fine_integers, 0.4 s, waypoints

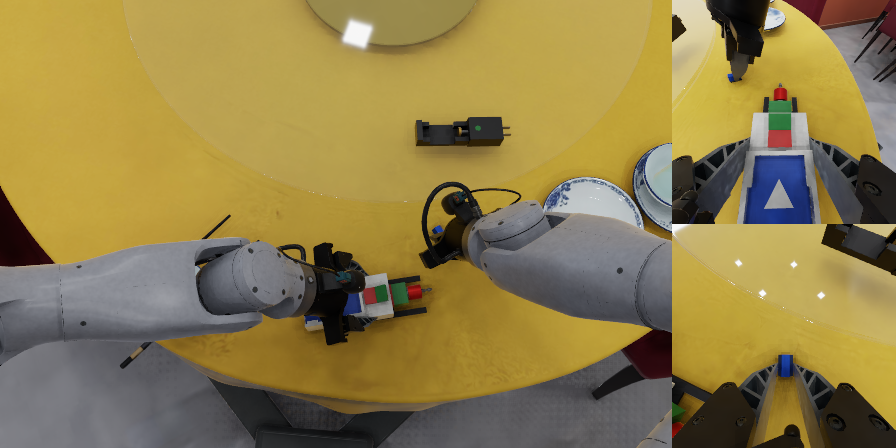R 431 -193 15, 34 24 -91, 57 -82 0, 16. L 314 -77 37, 15 -63 -76, -97 -23 0, 62. Camera 130 -48 940, 31 3 -95, 8 -100 0
43109,-19343,1535,-28185,-8802,-6085,1619,31398,-7683,3675,20454,-16138,7453,6191

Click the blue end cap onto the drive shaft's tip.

43117,-19374,3611,-28178,-8806,-6071,240,31393,-7682,3675,20446,-16140,7447,4968
